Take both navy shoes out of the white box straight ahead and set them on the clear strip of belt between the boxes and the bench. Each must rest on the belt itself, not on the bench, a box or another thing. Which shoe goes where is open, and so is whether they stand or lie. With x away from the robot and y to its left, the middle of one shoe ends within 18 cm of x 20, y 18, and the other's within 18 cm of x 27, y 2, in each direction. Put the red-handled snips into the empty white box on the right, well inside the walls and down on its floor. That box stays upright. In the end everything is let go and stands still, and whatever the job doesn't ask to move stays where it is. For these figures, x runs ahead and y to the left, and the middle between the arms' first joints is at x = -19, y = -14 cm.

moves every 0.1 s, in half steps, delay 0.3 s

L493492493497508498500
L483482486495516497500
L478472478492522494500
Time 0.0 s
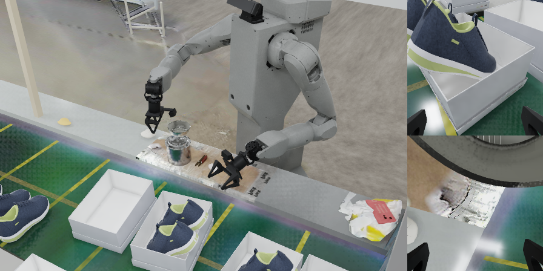C534 R438798701498600496483496401089e466754807 L509798599423536447444501583089e637788692

L474462471489524495500
L470460473489528495500
L473462472487528494500
L475460473487528491500
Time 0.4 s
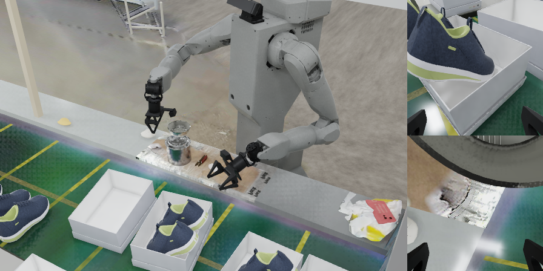C534 R438798701498600496483496401089e466754807 L506795596419537454453506588089e639789683

L475460476488530489500
L475458476488530489500
L477458473489528488500
L477462473489528488500
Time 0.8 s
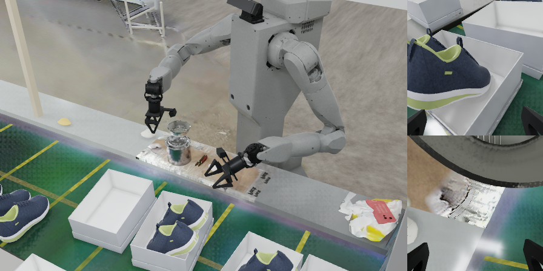C534 R438798701498600496483496401089e466754807 L502788591414539468471515595089e640789663

L476462472489530488500
L476468467490528486500
L477468466490526486500
L478472464492524487500
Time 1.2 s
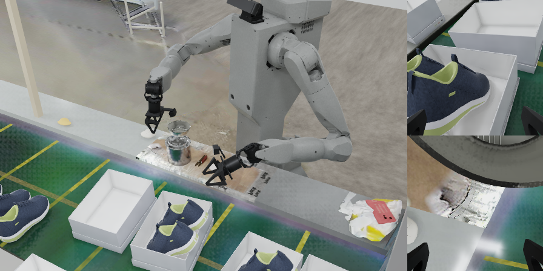C534 R438798701498600496483496401089e466754807 L497782587412544482492523597089e641785641

L479476459494522487500
L481480456496520485500
L482478454496518485500
L486480452499516483500
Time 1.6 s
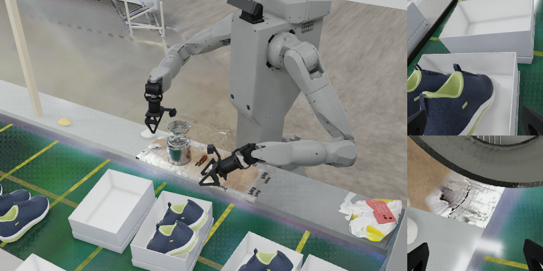C534 R438798701498600496483496401089e466754807 L494778581414551494510527596089e639778622

L488484453501514481500
L492488454503510478500
L496490456504508476500
L501492460507504476500
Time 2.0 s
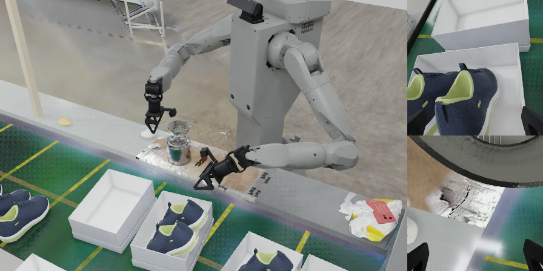C534 R438798701498600496483496401089e466754807 L491776573422562506527525593089e633768604

L504496462508502474500
L506500470507500471500e472446448
L508502474508498470500e470446451
L508496477506498477500
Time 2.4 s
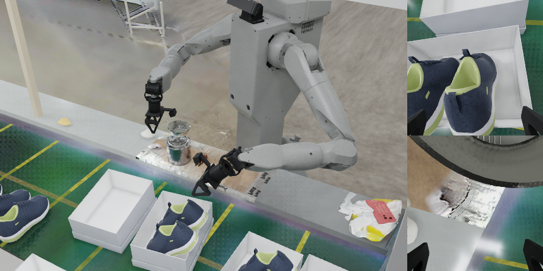C534 R438798701498600496483496401089e466754807 L491777566435575514536514592089e627758592

L504490476504496486500
L500490486503498492500
hold
hold
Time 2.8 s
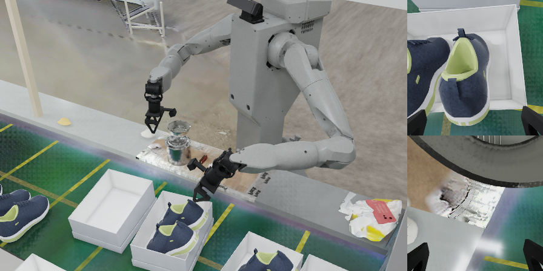C534 R438798701498600496483496401089e466754807 L492780563449584519537502593089e622751585

hold
hold
L494518498
L485536497
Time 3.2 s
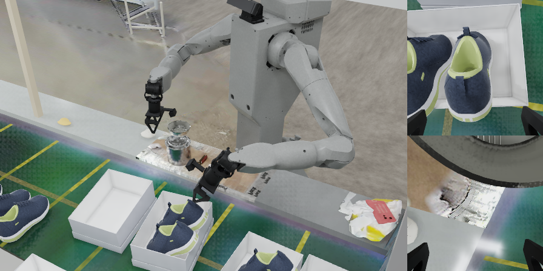C534 R438798701498600496483496401089e466754807 L492778561451585519536500593089e620750583

L475554498498498499500
L463562504
L466552508
L471544507
L475534505
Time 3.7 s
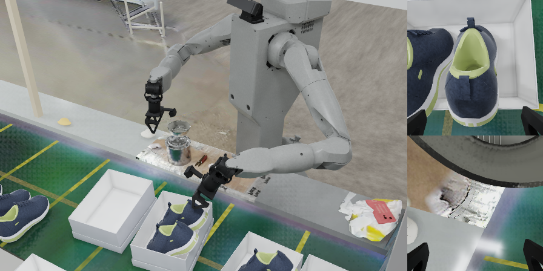C534 R438798701498600496483496401089e466754807 L490787560453587517535500594089e618752585

L478530504
L483526503
L486522507
L489514505
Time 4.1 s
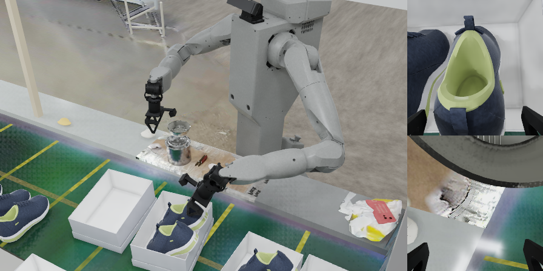C534 R438798701498600496483496401089e466754807 L486796561453587518535500594089e613757587

L491510503
L492510502
L489512502
L489514505
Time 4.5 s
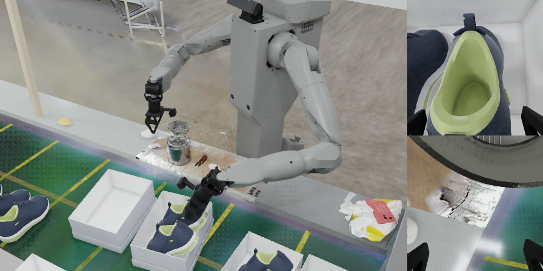C534 R438798701498600496483496401089e466754807 L484800562453586518535499594089e611759589

L489512505
L491506503e495496497
L493504503e499494494
L494496501
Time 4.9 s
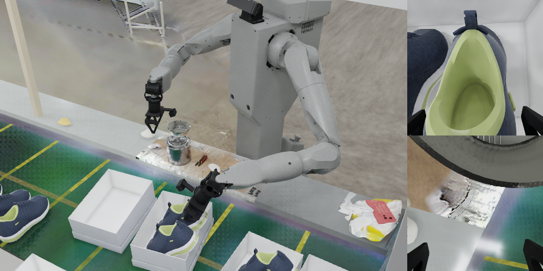C534 R438798701498600496483496401089e466754807 L483803562453586518535500594089e610760589

L499492494
L498492496
L497496498
hold
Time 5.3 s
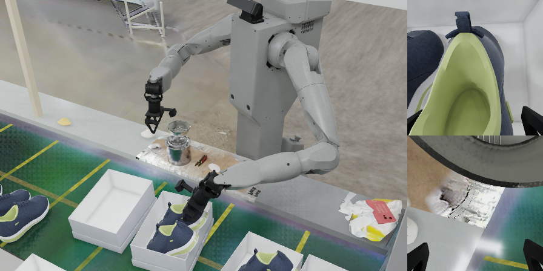C534 R438798701498600496483496401089e466754807 L482805563453587518536499593089e610760589

hold
hold
hold
hold
